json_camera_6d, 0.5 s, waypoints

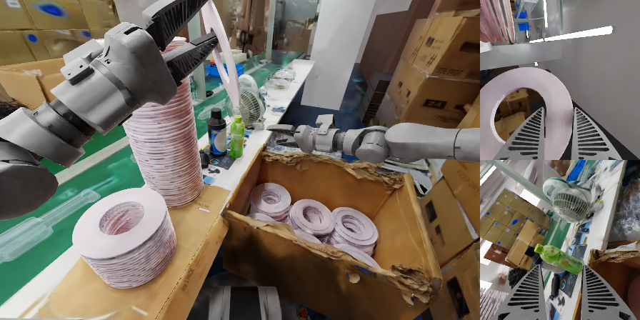R 137 -97 761, -67 -16 73, 54 57 62, 75. L -50 -227 309, 63 -72 29, -10 -45 -89, 52. Base. Camera 543, 2 -81 -59
{"right": {"position": [0.137, -0.097, 0.761], "rotation": [0.513, -0.807, 0.294, 0.538, 0.569, 0.622], "gripper": 0.075}, "left": {"position": [-0.050, -0.227, 0.309], "rotation": [-0.767, -0.534, 0.357, -0.101, -0.449, -0.888], "gripper": 0.052}, "base": [0.000, 0.000, 0.000]}

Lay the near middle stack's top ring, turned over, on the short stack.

{"right": {"position": [0.319, 0.067, 0.873], "rotation": [0.670, -0.712, 0.213, 0.715, 0.695, 0.077], "gripper": 0.076}, "left": {"position": [-0.050, -0.227, 0.309], "rotation": [-0.767, -0.533, 0.357, -0.101, -0.449, -0.888], "gripper": 0.040}, "base": [0.000, 0.000, 0.000]}
